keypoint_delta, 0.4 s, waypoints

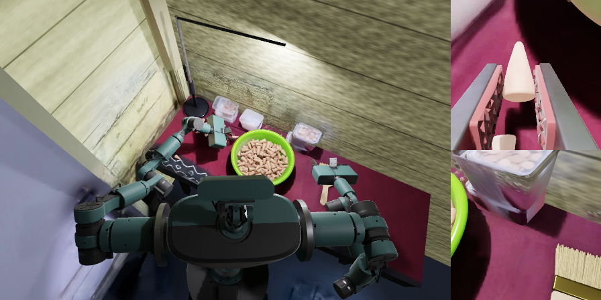R 434 1051 482, -3 58 82, 100 2 2, 86. L 44 1187 683, 74 66 14, 9 10 -99, 15. Camera 1237, 1 89 45, 100 -1 0

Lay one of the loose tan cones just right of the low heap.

L512514502500499514502502485
